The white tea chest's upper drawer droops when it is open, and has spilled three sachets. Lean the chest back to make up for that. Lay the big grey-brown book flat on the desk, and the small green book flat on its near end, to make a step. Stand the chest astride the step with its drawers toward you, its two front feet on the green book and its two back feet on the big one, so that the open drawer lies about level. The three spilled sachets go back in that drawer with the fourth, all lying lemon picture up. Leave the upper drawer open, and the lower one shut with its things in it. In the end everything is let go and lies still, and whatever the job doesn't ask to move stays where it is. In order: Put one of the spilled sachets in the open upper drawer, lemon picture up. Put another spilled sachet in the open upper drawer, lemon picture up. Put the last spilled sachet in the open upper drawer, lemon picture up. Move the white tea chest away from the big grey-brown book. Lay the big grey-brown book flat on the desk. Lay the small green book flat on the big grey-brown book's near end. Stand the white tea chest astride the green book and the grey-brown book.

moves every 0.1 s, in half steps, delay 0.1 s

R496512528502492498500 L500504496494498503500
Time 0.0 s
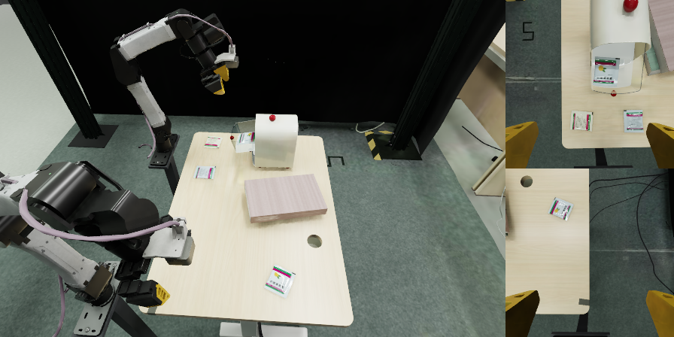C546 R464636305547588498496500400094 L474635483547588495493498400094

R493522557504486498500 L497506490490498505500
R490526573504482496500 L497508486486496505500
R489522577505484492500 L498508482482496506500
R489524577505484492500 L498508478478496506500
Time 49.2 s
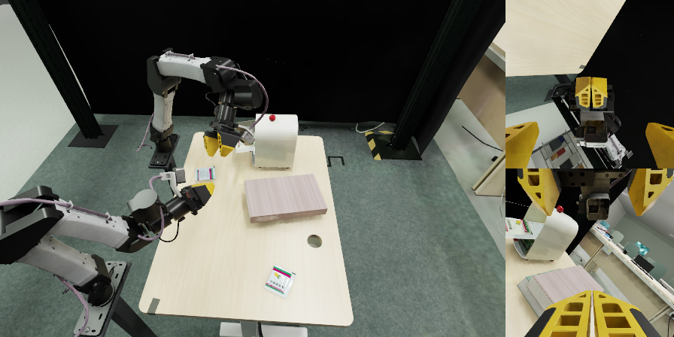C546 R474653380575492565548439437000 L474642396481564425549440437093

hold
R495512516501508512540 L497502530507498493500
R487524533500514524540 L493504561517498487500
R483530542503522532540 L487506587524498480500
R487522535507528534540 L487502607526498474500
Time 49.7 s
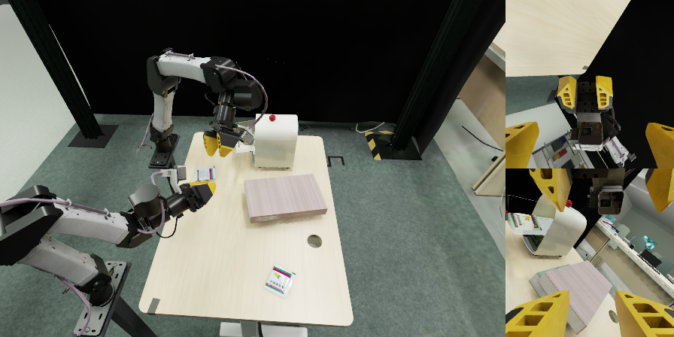C546 R471659386576504565554441440049 L472644400481568429548443433093

R498512518508528525540 L492496591522498474500
R499516516508530525524 L490498591522500474500
R496524522507532530509 L486506598526500476500
R496524520506526528500 L488508589524498480500
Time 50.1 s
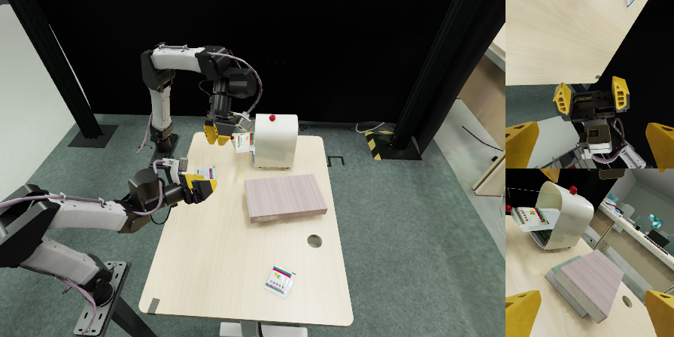C546 R468662393581517556556450434093 L472643414491577437542445428093

R496528520507528530500 L488504591526500478500
R494532527507530532500 L484506598528500478500
R492526527508526525500 L487508587524500480500
R492526527510528527500 L486506594526500478500
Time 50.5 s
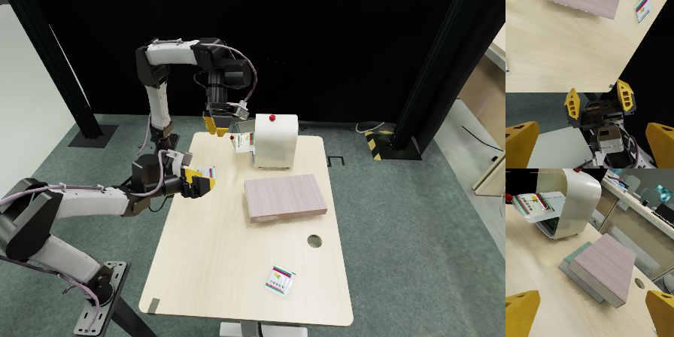C546 R466667398583529548556457430093 L471643424498583444537448423093

R488530529507530532500 L482508600528500478500
R490526527508524525500 L482508590527498482500
R491524531512526525500 L482508594527500482500
R489530535509528529500 L480510600529500481500
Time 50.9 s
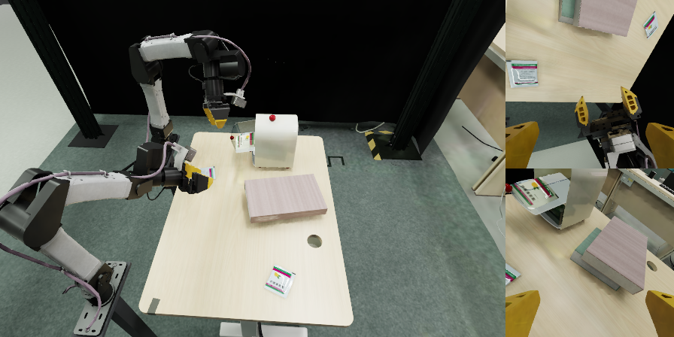C546 R464672403581545537555465424093 L470643437508588453532453418093

R487528533510524525500 L481510588527500484500
R487526537512526525500 L478508590529500481500
R485532537511528529500 L476510596531500481500
R487530535510524523500 L479510588527500484500
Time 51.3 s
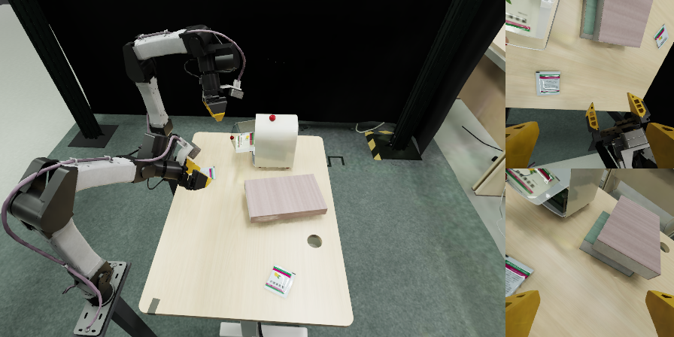C546 R461676408577556530552471420093 L469643447515591461530458414093

R485532539510524525500 L480508592529500483500
R481536542509526529500 L480510596531502481500
R483532540508522523500 L481510586527500484500
R480536544510522527500 L479508588529502483500
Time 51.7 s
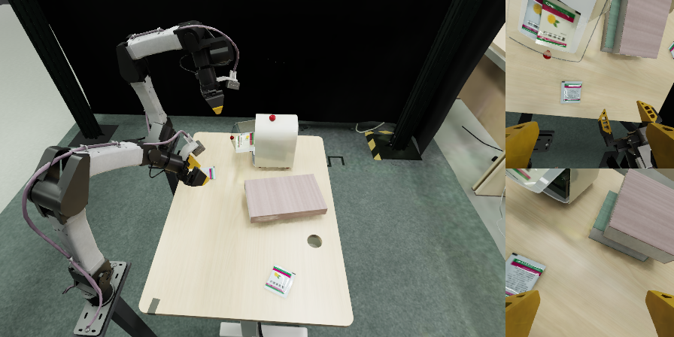C546 R459680414571566522547479414093 L467643459524593471527465411093

R476540546507524532500 L480510594531502481500
R480538544508520527500 L481510582529502485500
R476542548511520529500 L477508584529502485500
R472546547507522534500 L478510590531502483500
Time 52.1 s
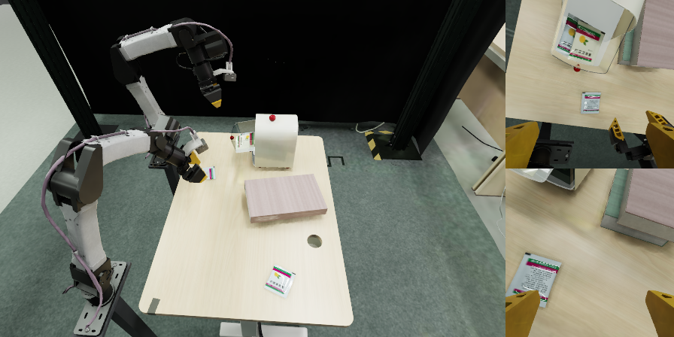C546 R456683419563576516541485410093 L467643470533592480524471407093

R476544542506518528500 L477510580527500488500
R472548547505520530500 L473510581529502487500
R470550547501522534500 L475510588531502485500
R474546544504518528500 L474512576527502490500
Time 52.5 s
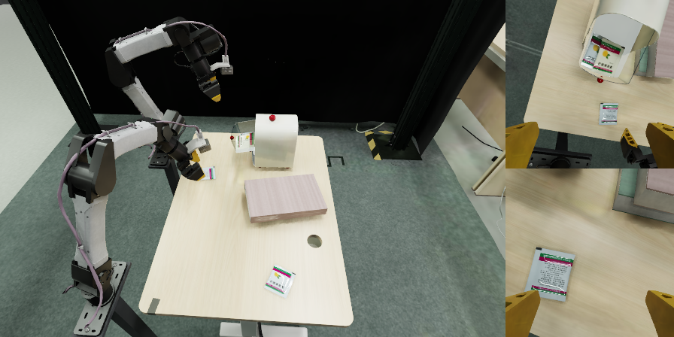C546 R454687426551585510533491406093 L466643483543590491524479405093

R472548543504518528500 L472510573527504492500
R469546537501518530500 L476510568525504490500
R471546541502518528500 L476512568523502490500
R476544530502514522500 L476510544518504494500
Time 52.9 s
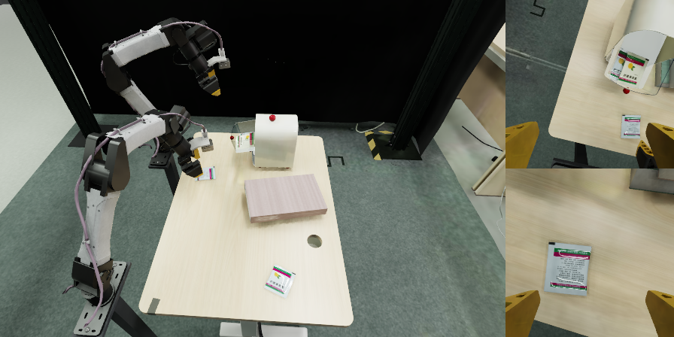C546 R451691432540591508526497404093 L464643495550587502524488404093

R478542522500512518500 L477510534514506497500
R479538518497510516500 L480510530512504497500
R481538518497510516500 L480510530512502497500
R483538515497508514500 L482510526510502497500
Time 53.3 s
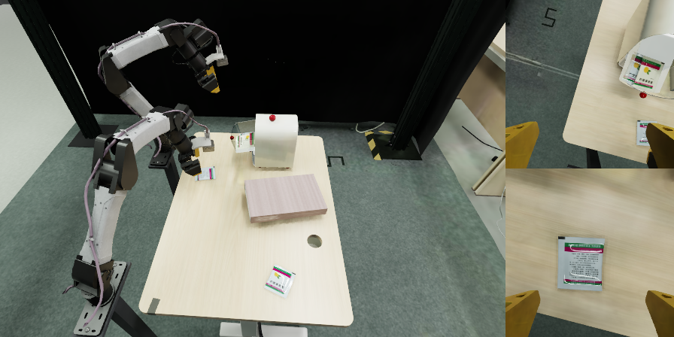C546 R449693436533594507522500402093 L464644501552585506522493403093

R485536513497508512500 L482510522510502497500
R487536509497506510500 L482510520508502497500
R487536509495506510500 L481510518508502497500
R487536507495506510500 L481508518508500497500
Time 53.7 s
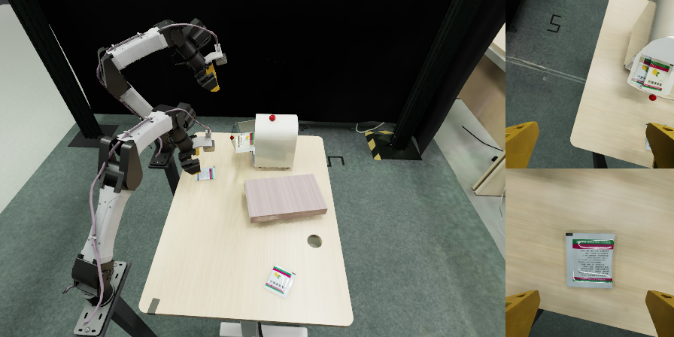C546 R447694438529595508519502402093 L463644504555583509522496402093

R489536507495506508500 L483508513506500499500
R490534503495504506500 L485508507
R492530499494504504500 L484510505
R494530497494504504500 L486510503
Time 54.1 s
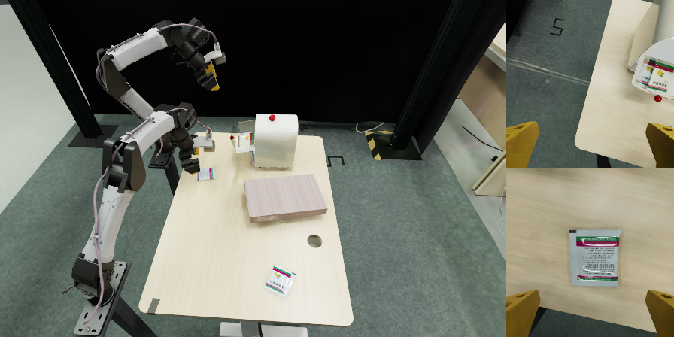C546 R447695440526596508518503402093 L463644505556582510521497402093

R494530497494502503500 L486510503
R496530496494502503500 L486510503
R496526494492502503500 L486510503
R496520494494502503500 L488506503
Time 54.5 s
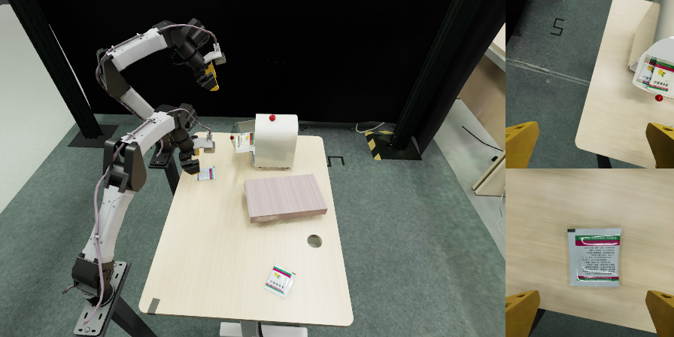C546 R446698439525597505517501401093 L462644506555583510521498402093

R498508500 L492502501
R498498502 L494502501
R498496500 L496502500
R498496500
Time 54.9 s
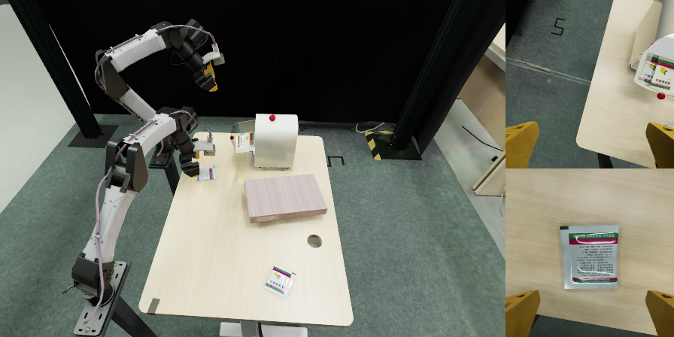C546 R446699439525597504516500401093 L461645506555582511521498402093

R498496500
R498496500
R498496500
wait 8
R502518500
R502534500
R502540500
R502532498
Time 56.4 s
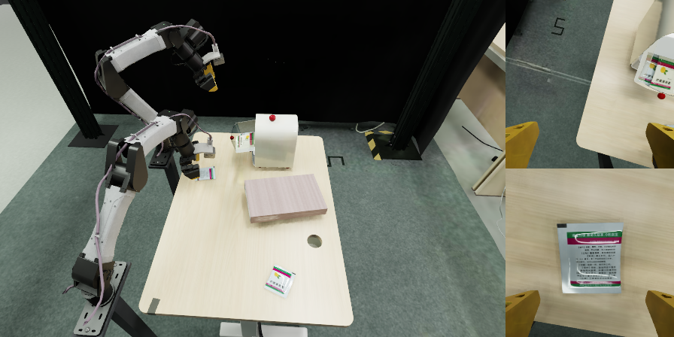C546 R446704438524597503516499401093 L461645506555582511521498402093

R502524500
R502518500
R504512502
R504508504
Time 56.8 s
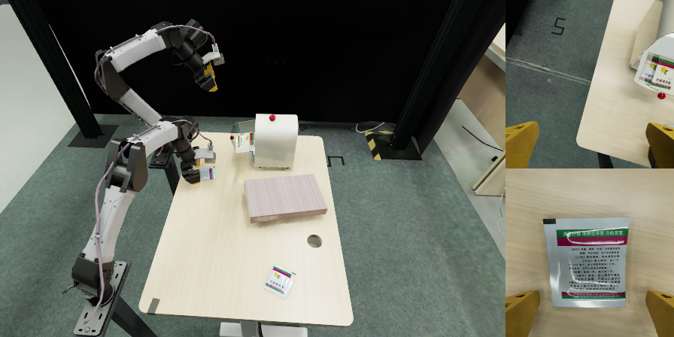C546 R445709438524597502516499401093 L461645506555583511521499402093

R504510502
R504512502
R504510502
R504506502
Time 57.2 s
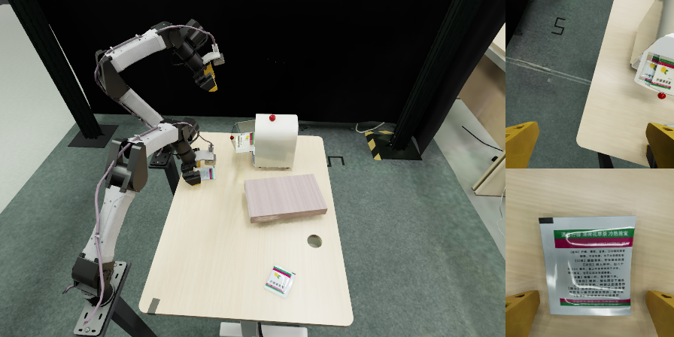C546 R446711438524597503516499401093 L461645506555583511522499402093

R504504500
R504504500
R502504500
R502504500
R502504498
R502504498
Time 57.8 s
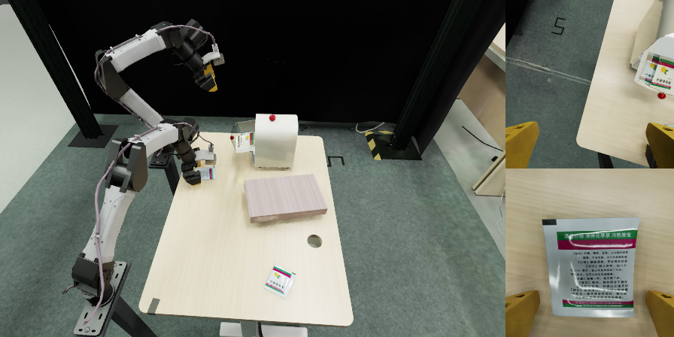C546 R446711439525597504516500401093 L461645506555583511522499402093

R502504498
R502504498
R502504498
R502504498
R502504498
R502504498
R502504498
R500504498
hold
R500504498
R500504498
R500504498500500500495
R500504498500500500495
R500504500500500500494
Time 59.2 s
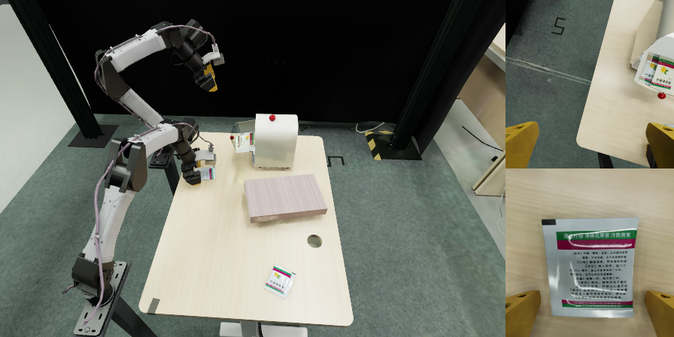C546 R446711439525597504516500401088 L461645506555583511522499402093

R498504500498500500494
R498504500498500502494
R500502500500500500494
R500502502500500500494
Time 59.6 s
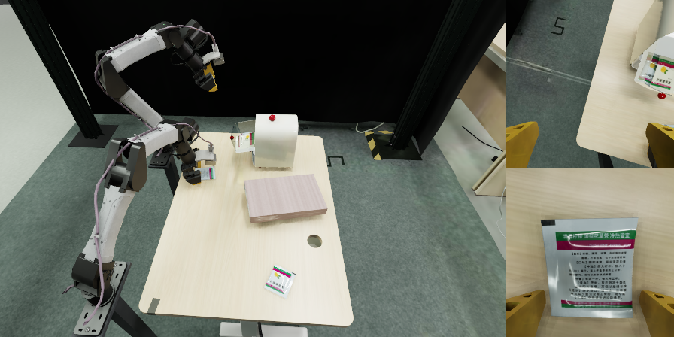C546 R446711438525597504516500401080 L461645506555583511522499402093

R498504500498500500494
R500502500500500500494
R500502500500500500494
R500502500500500500494
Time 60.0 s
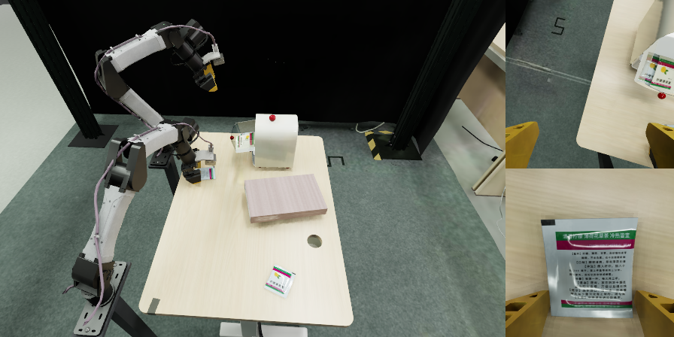C546 R446711438525597504516500401071 L461645506555583511522499402093

R500502500500500500494
R500502500500500500494
R500502500500500500494
R500502500500500500495
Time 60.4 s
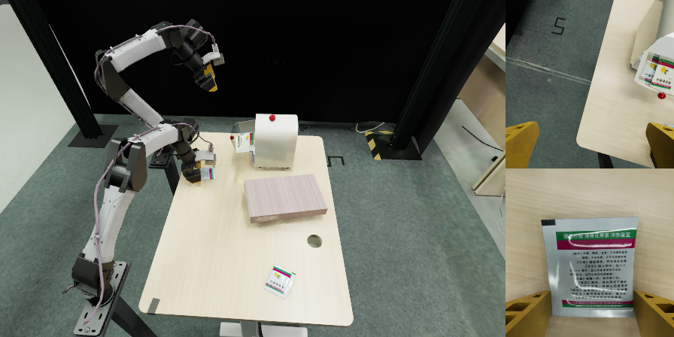C546 R446711438525597504516500401067 L461645506555583511522499402093

R500502500500500500495
R500502500500500500507
hold
hold
hold
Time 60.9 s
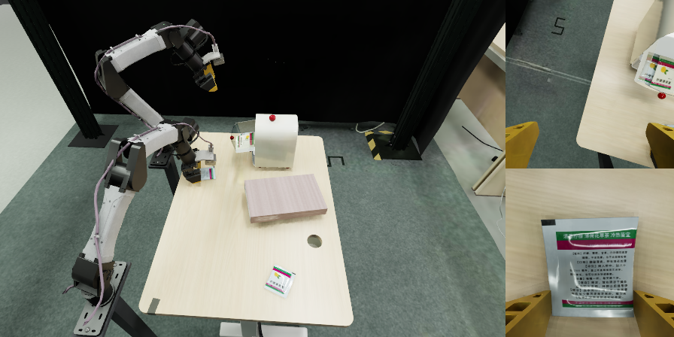C546 R446711438525597504516500401067 L461645506555583511522499402093

R500476500
R500450500
R500422504
R505400516506500497500
R508422517508500497500
R508454517510500497500
